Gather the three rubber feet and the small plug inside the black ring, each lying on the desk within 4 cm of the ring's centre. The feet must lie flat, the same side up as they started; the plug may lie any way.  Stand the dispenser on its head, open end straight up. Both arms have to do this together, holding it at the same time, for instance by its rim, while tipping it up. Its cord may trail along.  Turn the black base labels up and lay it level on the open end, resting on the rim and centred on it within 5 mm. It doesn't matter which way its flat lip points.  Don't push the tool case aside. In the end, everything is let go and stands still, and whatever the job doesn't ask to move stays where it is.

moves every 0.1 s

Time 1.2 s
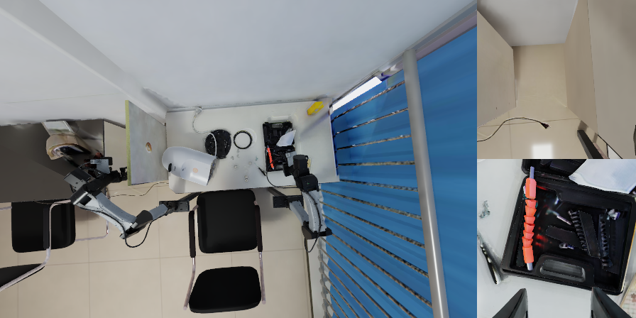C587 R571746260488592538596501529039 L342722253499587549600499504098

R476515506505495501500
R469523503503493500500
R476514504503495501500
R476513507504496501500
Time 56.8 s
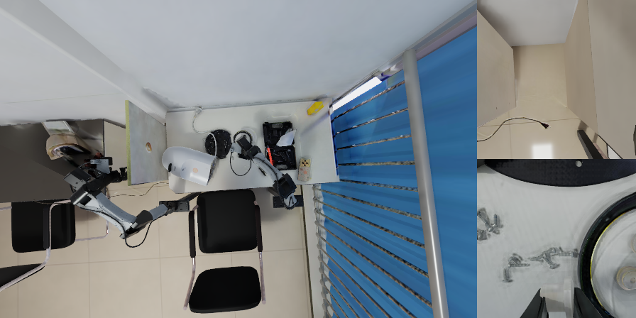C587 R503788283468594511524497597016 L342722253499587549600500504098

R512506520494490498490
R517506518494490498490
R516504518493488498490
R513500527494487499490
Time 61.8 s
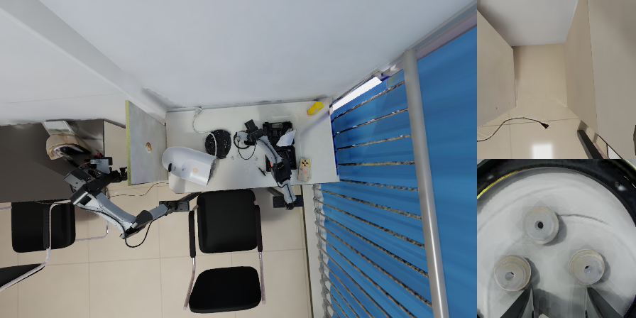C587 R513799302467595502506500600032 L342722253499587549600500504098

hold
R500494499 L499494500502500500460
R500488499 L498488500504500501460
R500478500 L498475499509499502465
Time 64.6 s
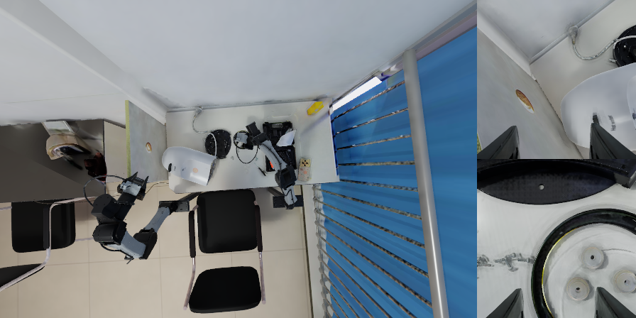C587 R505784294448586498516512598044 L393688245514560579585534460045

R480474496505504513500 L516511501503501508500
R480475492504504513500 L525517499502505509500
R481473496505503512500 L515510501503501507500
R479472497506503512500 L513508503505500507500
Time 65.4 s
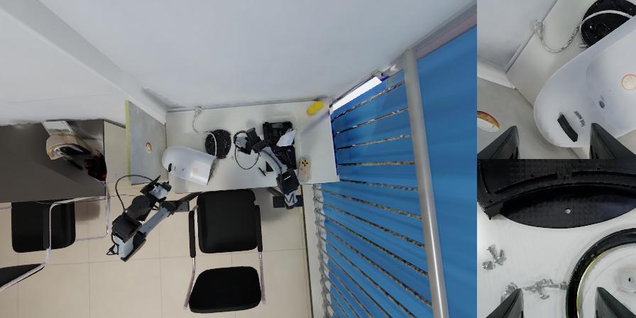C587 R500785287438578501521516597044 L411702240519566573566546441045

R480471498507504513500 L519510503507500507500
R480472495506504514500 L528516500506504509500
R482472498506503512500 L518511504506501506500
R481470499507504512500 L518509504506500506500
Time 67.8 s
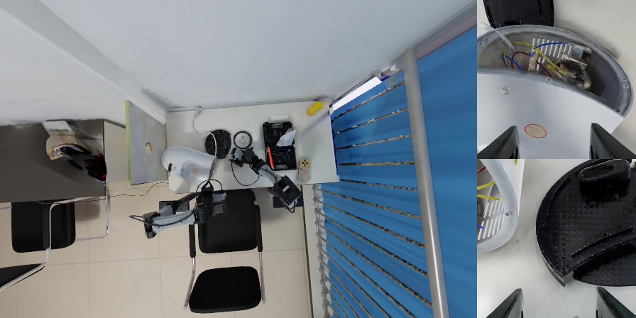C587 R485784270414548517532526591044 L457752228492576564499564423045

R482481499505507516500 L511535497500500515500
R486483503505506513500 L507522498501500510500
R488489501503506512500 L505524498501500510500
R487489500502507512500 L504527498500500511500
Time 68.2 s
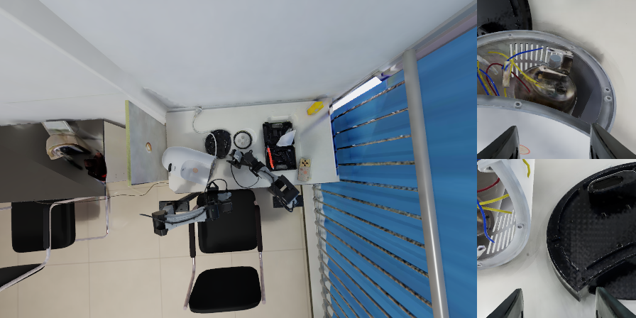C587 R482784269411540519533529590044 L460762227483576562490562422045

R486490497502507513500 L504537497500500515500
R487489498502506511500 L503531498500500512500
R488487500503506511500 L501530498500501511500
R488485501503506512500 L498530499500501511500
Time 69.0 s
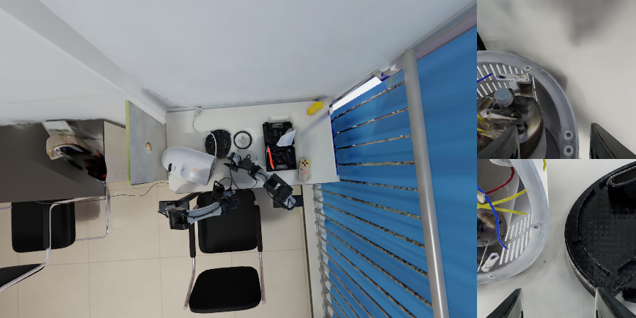C587 R477787264408532522533536587044 L461783226467573560477555420045

R487484502503504510500 L487521503500501509500
R488485502503504509500 L488520504500501509500
R489483504503504509500 L489516503500501509500
R488481506504504508500 L489512504500501508500
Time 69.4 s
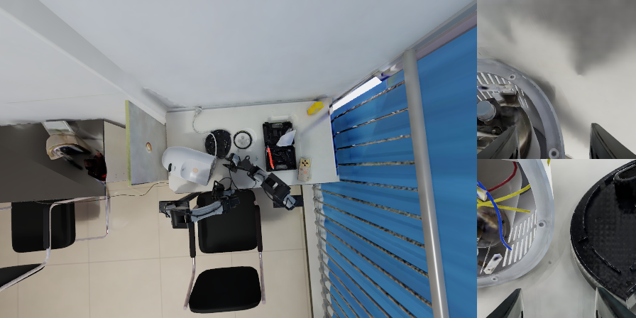C587 R476789263407530522532538587044 L460788226465572560475554420045

R487480507504504508500 L487510505501501507500
R486480507504504508500 L486509507501501507500
R485480507504504508500 L485509507501501507500
R488481507504504508500 L488506507501501506500
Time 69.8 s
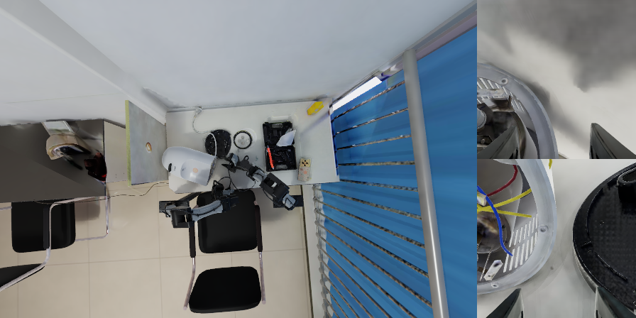C587 R474789263407528522532539586044 L458791226464572559474553419045

R488481507504504507500 L490504506501501506500
R487480508504504507500 L491502505501501506500
R488480508504503507500 L491501504502501506500
R490481507504503506500 L491501504502501506500
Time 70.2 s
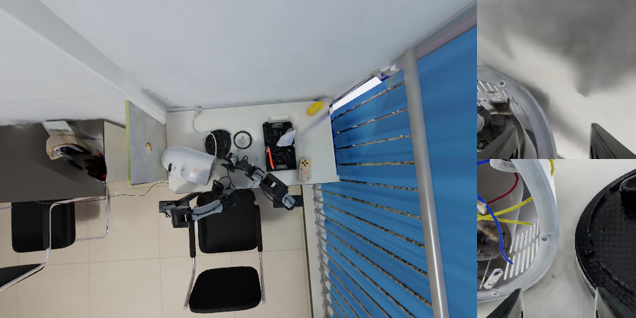C587 R472788264406527522532539586044 L458791227464572559474553419045

R493483506504503506500 L491501504502501506500
R493483506504503506500 L490501504502501506500
R493483505504503506500 L490501504502501506500
R493483505504503506500 L490500504502501506500
R493482506504503506500 L490500504501501506500
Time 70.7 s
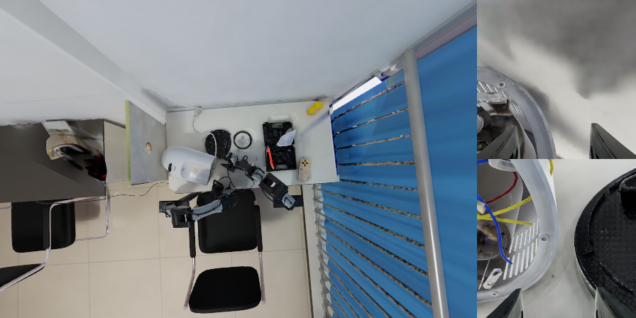C587 R472789264406527522532539586044 L458792227464572559474553419045

R493482506504503506500 L491500504501501506500
R493482506504503506500 L490500504502501506500
R493482506504503506500 L490500504502501506500
R493482506504503506500 L490500504502501506500
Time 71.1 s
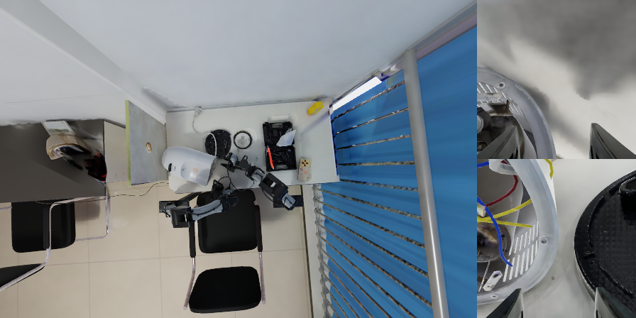C587 R472788264406526523532539586044 L458792227464572559474553419045

R494484505504503505500 L490499504502501506500
R496488503503502504500 L490499504502501506500
R498493502 L491499504502501506500
R499495502 L490499504502501506500
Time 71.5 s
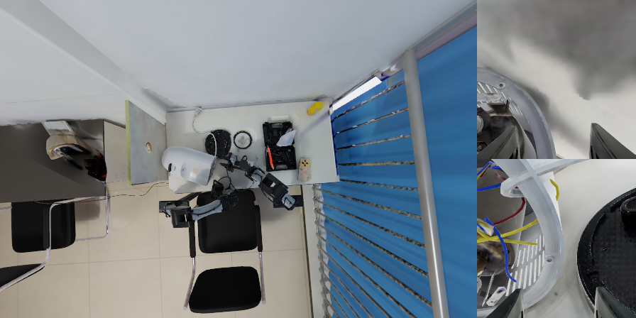C587 R471785265406523525532538587044 L458792227464572559474553419045

R499496501 L490499504502501506500
R499497501 L490499504502501506500
R499497501 L491499504502501506500
R499497501 L491499504502501506500
R499497501 L491499504502501506500
R499497500 L491499504502500506500
R500498500 L491499504502501506500
L491499504502501506500
L491499504502501506500
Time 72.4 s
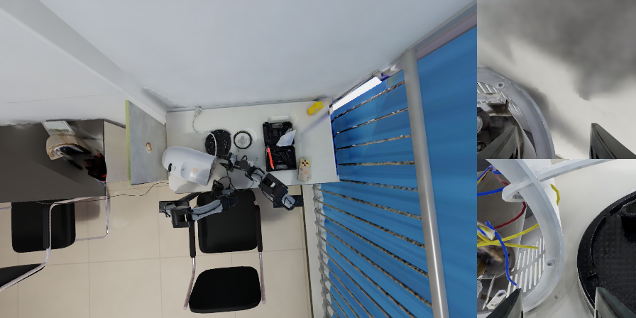C587 R470784265406522526532538587044 L458792227464572559474553419045

L491499504502500506500
L491499504502500506500
L492499503501500506500
L493498503501501505500
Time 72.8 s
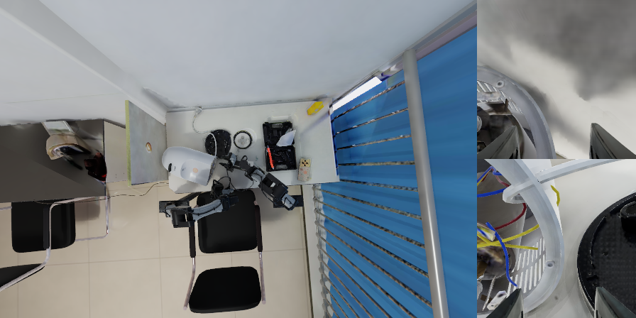C587 R470784265406522526532538587044 L457792227463572559473553419045

L494498503501501504500
L494498503501501504500
L494498503501500504500
R495500502 L490498505502499505500
R490499503 L486498508502498507500
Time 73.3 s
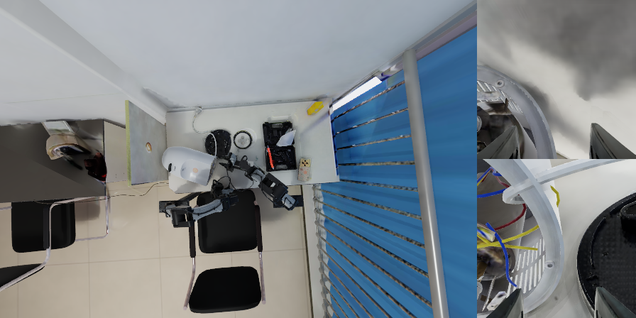C587 R470784265406521526532538587044 L457792227463571559473553419045

R480499507500499500500 L477498512503496509500
R476502508 L471498513503495510500
R479507507498498497500 L471498512503495510500
R484511505497499496500 L476498509503496508500
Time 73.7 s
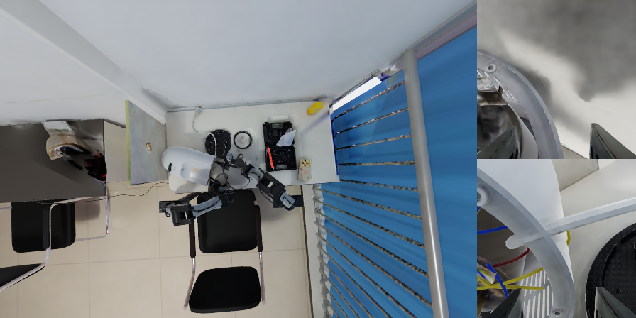C587 R463781268405518525530536588044 L450792231456568558473552419045

R487513504496499496500 L482497506503498506500
R489513503497499496500 L484497504503498505500
R490512502497499496500 L486496504503498505500
R493510501497500496500 L490495504503498503500
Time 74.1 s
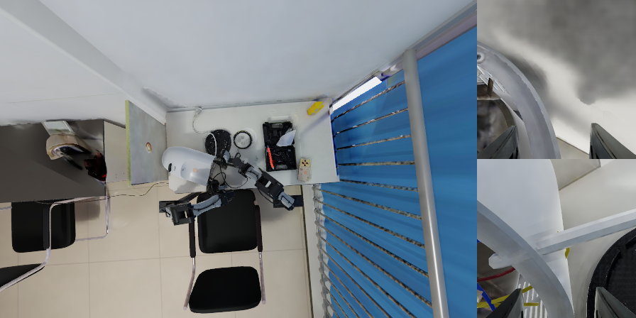C587 R459782269405519524530537588044 L447793232453567558473551419045

R493509501498500497500 L492494503503499503500
R493509502498500497500 L493495502502499503500
R492509502498500497500 L493495502502499503500
R492509503498500497500 L493495502502499503500
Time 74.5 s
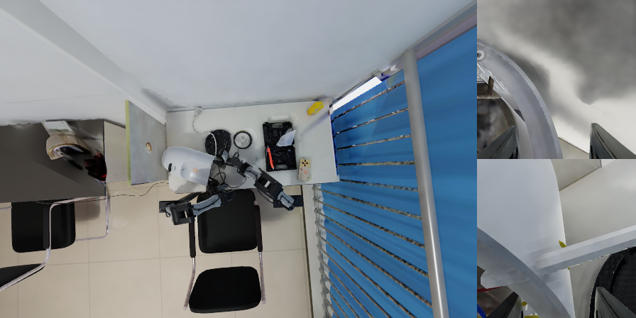C587 R457782270405519524530537588044 L447793232452566558473552419045

R495509501498500497500 L494495502502500503500
R497509501497500497500 L494495502502500503500
R499509500497500497460 L493495502502499503500
R500509500498500497460 L493495501502499503500
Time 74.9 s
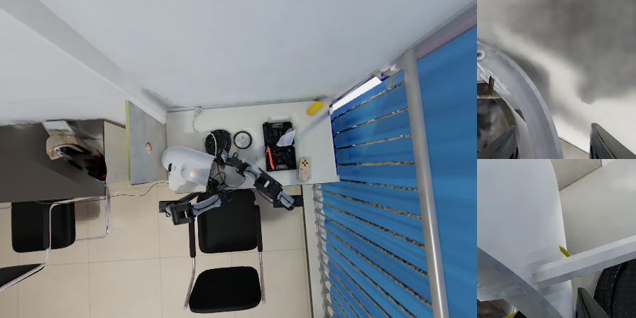C587 R456783271405520526531537588015 L447793232452566558473552419045

R499508500498500497478 L494495501502499503500
R498504496497497499492 L494495501502500503500
R498503496498497499493 L494495501501500503500
R498503496498497499493 L494495501501500503500
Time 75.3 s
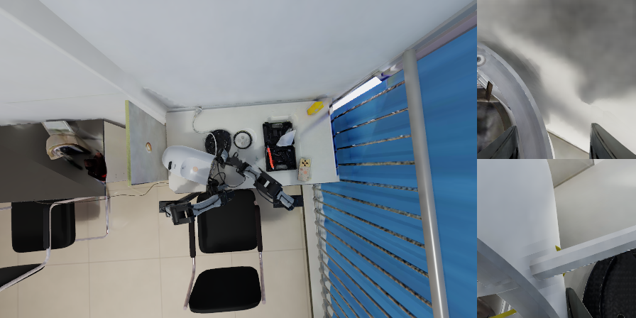C587 R457784271406521527533536587008 L447793232452566558473552419045

R497503496498497499493 L494495501502500503500
R498503496498497499493 L494495501501500503500
R498503496498497499493 L494495501501500503500
R498503496498497499493 L494495501502500503500
R498503496498497499493 L494495501501500503500
R497503496498497499493 L494495501501500503500
R498503496498497499493 L494495501501500503500
R498503496498497499493 L494495501502500503500
R498503496498497499493 L494495501501500503500
R498503496498497499493 L495495501
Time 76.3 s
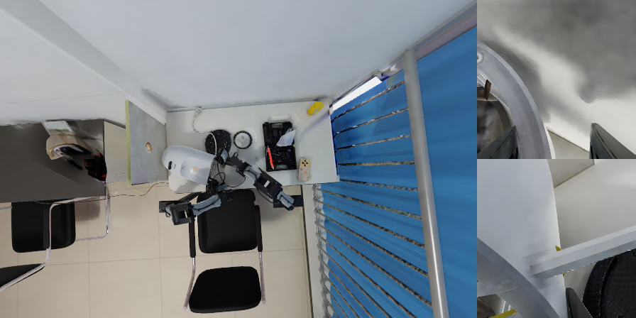C587 R456784271406521527533536587008 L446793232452566558473552419045

R498503496498497499493 L496496501
R498503496498497499493 L496496501
R498503496498497499493 L496496501
R498503495498498499493 L496496501
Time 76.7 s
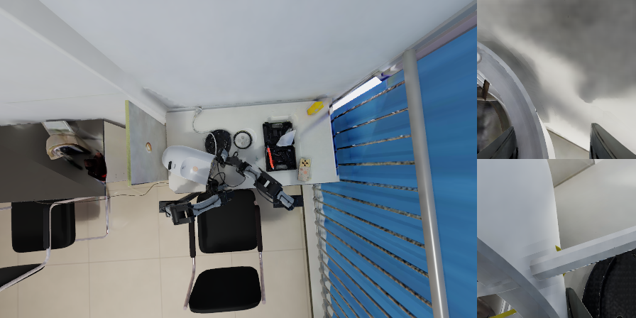C587 R456783272406521526533537587008 L446792232452565558473552419045

R498503495 L496496501
R498503495 L496496501
R498503495 L496496501
R498503495 L497497501
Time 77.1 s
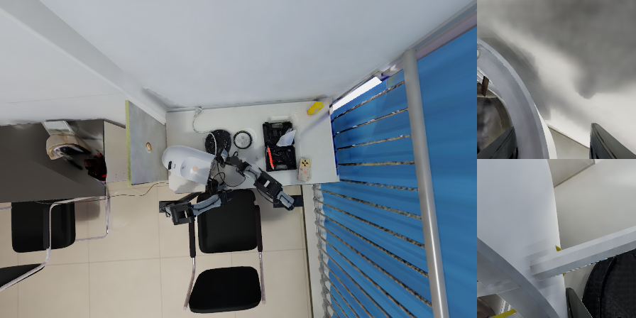C587 R456783272406521526533537587008 L446792232451565558472552419045

R498503495 L498498501
R498503495 L499498501
R499503495
R499503495
R499503495
R499503495
R499503495
R499503496
R499503496 L501499499
R499503496
R499503496 L502499499
R499503496 L502499499
R499503496 L502499499
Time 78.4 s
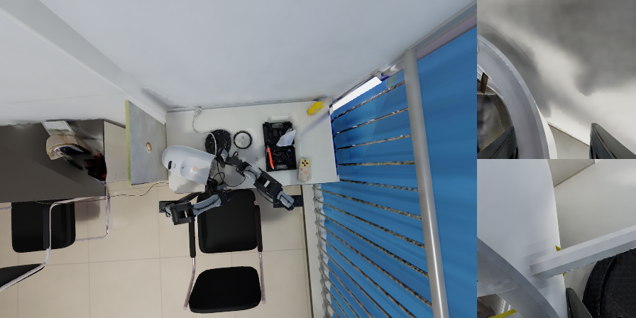C587 R456783272406521526533537587008 L445792232450564558472552419045

R499503496 L502499499500500499460
R499503496 L502499500500500499460
R500502498 L502501497499499499477
R503504501497500500493 L504500499502500498487
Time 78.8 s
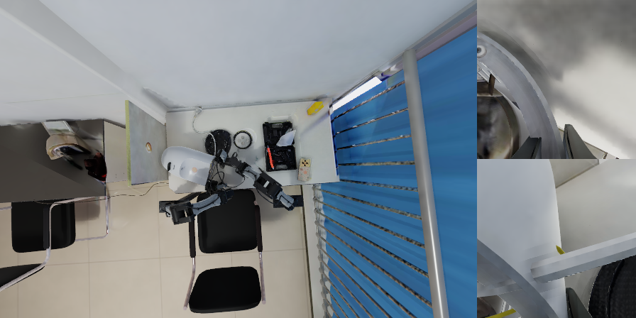C587 R455783270406521526532535588008 L444791233449564557472550418014

R503503501497500500493 L504500499502500498487
R503503501497500500493 L504500499502500498487
R504500501497500500506 L505497499501500496490
R504496501497501501500 L506493499501500495490
R506488501497503501500 L509486498500500492490
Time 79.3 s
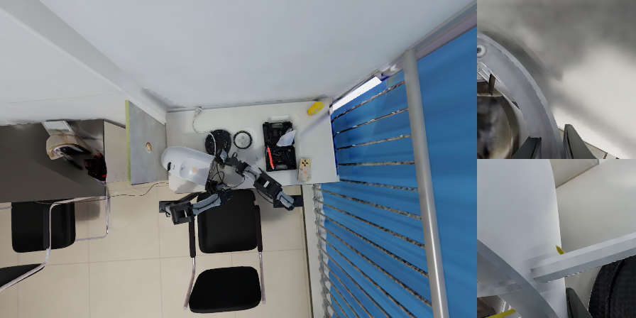C587 R455783270406521525532536588008 L444791233449564557472550418014

R508480501498505502500 L512479497499500488490
R513467501499507503500 L518468495498500483490
R517454501502510504500 L524460496499499479490
R522441502505512505500 L532452495499499475490
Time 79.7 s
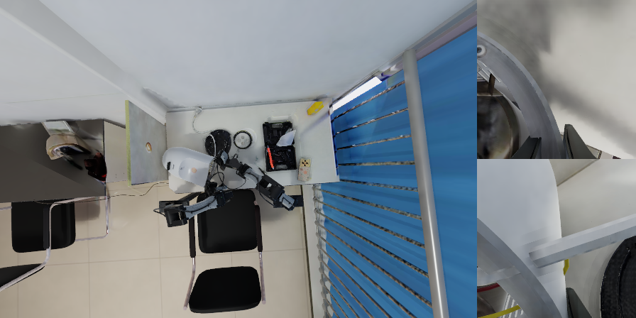C587 R457780267407524527535541585008 L446785229456574551476545414014

R527431505508515506500 L538445496499498473490
R532423505511516507500 L544439496500499472490
R536418505514517508500 L546436495500500474490
R527431509515514509500 L534450501503500481490
